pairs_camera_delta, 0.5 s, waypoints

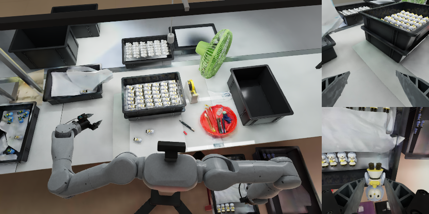R 585 630 1215, 20 59 78, 98 -18 -12, 28. L -434 77 1241, 46 -33 82, 83 48 -27, 78. Camera 1305, 0 -47 -88

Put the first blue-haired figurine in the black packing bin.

R: position x=+22 y=+52 z=+21 rotation rx=-0.2 ry=+0.3 rz=+0.5 grip=-28
